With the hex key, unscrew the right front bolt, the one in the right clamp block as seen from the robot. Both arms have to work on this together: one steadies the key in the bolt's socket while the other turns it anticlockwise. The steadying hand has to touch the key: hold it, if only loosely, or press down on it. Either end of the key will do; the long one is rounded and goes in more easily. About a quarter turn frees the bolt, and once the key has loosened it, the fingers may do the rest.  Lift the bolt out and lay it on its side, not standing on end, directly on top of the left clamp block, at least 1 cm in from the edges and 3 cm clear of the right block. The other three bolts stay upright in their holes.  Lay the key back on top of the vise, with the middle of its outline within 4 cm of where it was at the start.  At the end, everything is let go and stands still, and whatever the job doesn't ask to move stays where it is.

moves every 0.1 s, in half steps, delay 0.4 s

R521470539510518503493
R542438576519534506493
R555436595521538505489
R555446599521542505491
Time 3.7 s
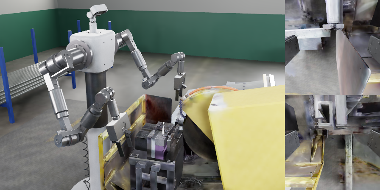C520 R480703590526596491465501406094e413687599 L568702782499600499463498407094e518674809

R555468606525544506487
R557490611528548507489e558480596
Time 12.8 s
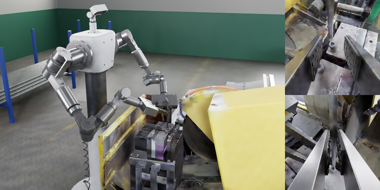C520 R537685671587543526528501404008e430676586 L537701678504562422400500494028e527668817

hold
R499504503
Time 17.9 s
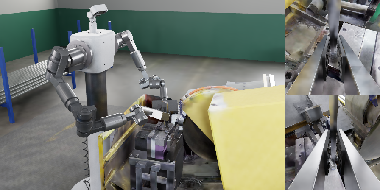C520 R537689670555542572579500439008e432656563 L538708670505563423400501494009e520674808

R499498503501464497493
R499496503499464498493e562496559
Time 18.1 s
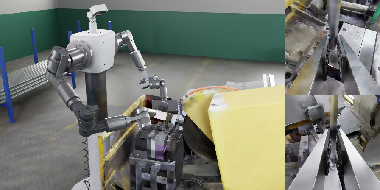C520 R537688670548542577585500447008e434656564 L538708670505563423400501494009e520674808

R499498503499464498493e565494568
R499500504501464497493
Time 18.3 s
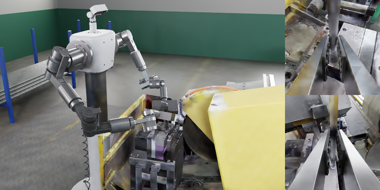C520 R537688670535542584592500462008e439659571 L538708670505563423400501495009e520674808

R501496502499480498493
R499496503
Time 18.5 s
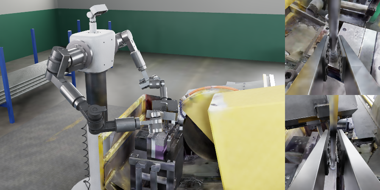C520 R537688670523541588597499475008e445658576 L538708670505563423400501495009e520674808

Re501506508
Re501506508
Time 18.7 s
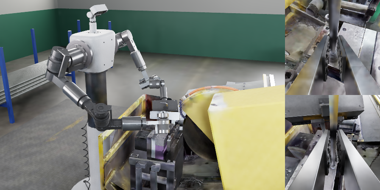C520 R537688669514541590599499485008e450658582 L538708670505563423400501495009e520674808

hold
hold
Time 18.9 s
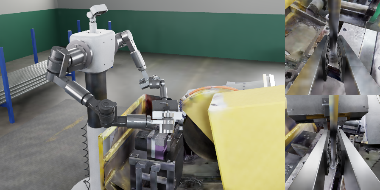C520 R537688669507542591600498494008e456655586 L538708670505563423400501494009e520674808

hold
hold
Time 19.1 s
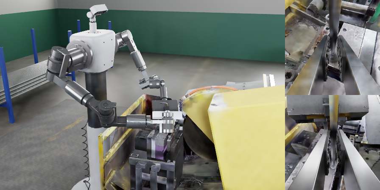C520 R537688669507542590600498494008e456656586 L538708670505563423400501495009e520674808

L500500500500500500518
L500500500500500500518
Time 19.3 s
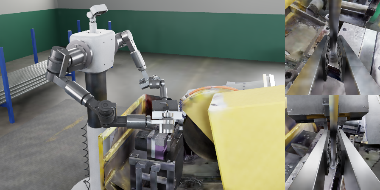C520 R537688669507542591600498494008e456656586 L538708670505563423400501495009e520674808

hold
hold
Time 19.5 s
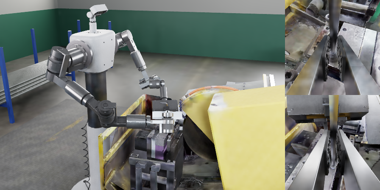C520 R537688669507542591600498494008e456656586 L538708670505563423400501495009e520674808

hold
hold
